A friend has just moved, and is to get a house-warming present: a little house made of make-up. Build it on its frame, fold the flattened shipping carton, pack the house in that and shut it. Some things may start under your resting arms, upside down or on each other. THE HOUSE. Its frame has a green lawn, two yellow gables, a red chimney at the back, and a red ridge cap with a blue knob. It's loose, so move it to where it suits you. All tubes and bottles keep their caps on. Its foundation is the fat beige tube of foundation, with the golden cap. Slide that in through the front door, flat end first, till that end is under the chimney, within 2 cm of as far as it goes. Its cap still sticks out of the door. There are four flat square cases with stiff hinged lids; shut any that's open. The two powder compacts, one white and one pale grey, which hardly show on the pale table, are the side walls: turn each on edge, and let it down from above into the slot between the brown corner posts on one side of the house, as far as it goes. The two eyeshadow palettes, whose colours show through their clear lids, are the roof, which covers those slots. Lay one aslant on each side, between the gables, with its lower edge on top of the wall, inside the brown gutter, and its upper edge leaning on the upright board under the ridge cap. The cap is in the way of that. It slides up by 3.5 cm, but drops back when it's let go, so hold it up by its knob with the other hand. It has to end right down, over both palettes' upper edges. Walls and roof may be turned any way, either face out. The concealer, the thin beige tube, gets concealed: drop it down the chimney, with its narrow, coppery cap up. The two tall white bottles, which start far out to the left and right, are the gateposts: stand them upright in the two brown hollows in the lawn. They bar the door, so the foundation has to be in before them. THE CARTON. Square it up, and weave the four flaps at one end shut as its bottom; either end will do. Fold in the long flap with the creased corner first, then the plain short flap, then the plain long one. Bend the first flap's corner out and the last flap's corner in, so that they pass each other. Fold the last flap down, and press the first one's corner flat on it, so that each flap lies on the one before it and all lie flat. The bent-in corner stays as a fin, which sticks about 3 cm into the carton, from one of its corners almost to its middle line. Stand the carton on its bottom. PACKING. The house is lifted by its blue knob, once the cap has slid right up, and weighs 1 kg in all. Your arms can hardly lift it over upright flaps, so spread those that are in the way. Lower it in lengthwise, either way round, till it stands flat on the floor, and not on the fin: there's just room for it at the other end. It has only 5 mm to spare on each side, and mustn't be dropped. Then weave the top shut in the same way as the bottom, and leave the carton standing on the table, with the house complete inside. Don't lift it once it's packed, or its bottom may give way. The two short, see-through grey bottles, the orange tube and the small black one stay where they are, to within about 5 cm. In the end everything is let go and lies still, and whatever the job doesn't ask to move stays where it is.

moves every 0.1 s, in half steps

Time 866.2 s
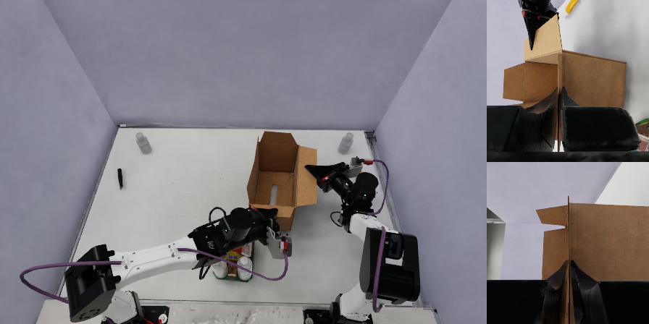C556 R544693382449507586513599500003 L517691337584532543498582443003

R515512513500508500498 L498508510507496505498
R515512513500508500498 L498508510507496505498
R515512513502508499498 L498508510504496504498
R515512513502508499498 L500508509504496503498
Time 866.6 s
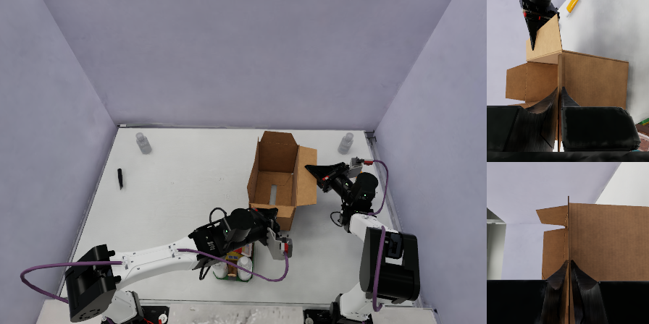C556 R544693382449507586512599500003 L517691337584532544497583445003

R514510511502508499498 L500508509
R514510511502508499498 L498508510
R514510511501508497498 L498508510
R514510511501508497498 L500508509
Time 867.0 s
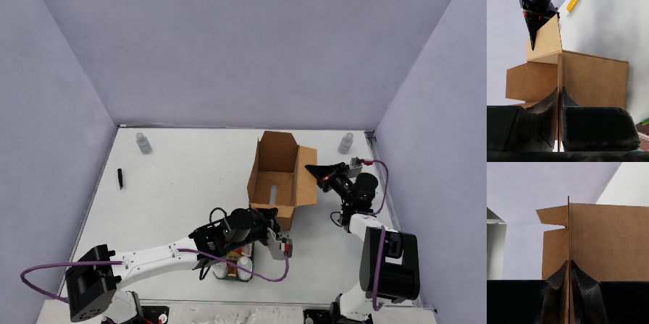C556 R544693382449506586512599500003 L517691337584532544497584445003

R514510511501508497498 L500508509
R514510511501508497498 L500508509
R514510511501508497498 L500508509
R514510511501508497498 L500508509
R514510511501508497498 L497508508
R512508510501506497498 L497506508
R511506508 L496504504
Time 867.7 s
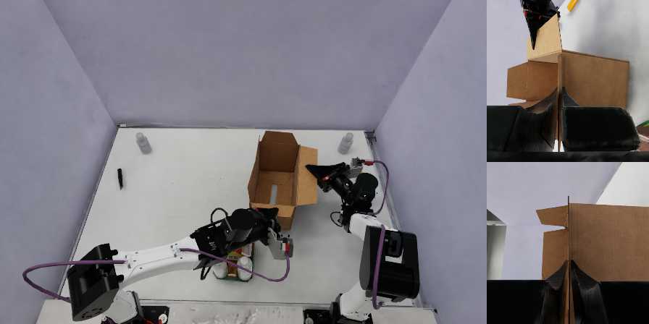C556 R545694382450506586512599500003 L517691338584531545497584446003

R508504507 L497502504
R508504507 L496502502
R508504507 L496502502
R508504507499504498530 L496502502498496501530
R508504507501504497530 L495502503498496501530
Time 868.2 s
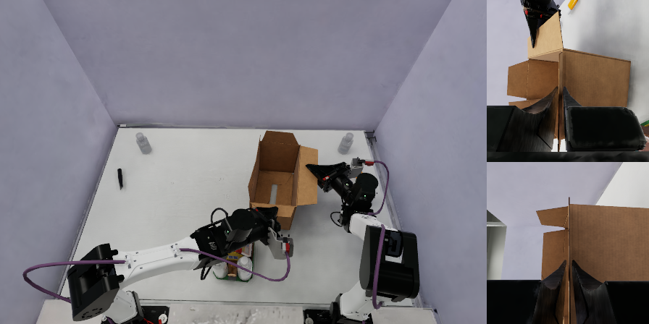C556 R546694383452506587512599500018 L517691339583531547498585447018

R507504505499504498526 L496502502498498501526
R495502498 L504502494
R488502495502494499500 L505504491496506500500
R486502494500492500500 L506504490496508500500
